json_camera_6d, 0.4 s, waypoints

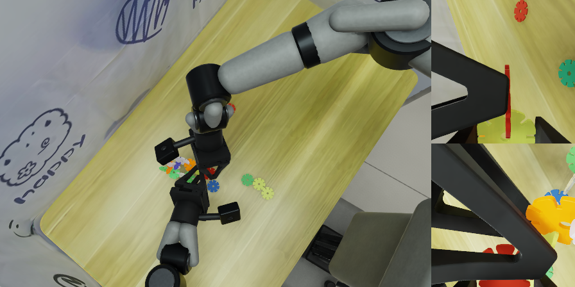R -10 59 721, 4 69 72, -26 -69 68, 32. L -37 68 733, 22 -74 64, 11 67 73, 31. Camera 875, 0 -19 -98
{"right": {"position": [-0.010, 0.059, 0.721], "rotation": [-0.964, 0.217, -0.152, -0.262, -0.689, 0.676], "gripper": 0.032}, "left": {"position": [-0.037, 0.068, 0.733], "rotation": [0.969, 0.094, -0.227, 0.107, 0.670, 0.734], "gripper": 0.031}}

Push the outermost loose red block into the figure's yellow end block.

{"right": {"position": [-0.011, 0.057, 0.721], "rotation": [-0.966, 0.219, -0.138, -0.254, -0.698, 0.670], "gripper": 0.028}, "left": {"position": [-0.038, 0.068, 0.733], "rotation": [0.970, 0.094, -0.226, 0.106, 0.670, 0.735], "gripper": 0.000}}
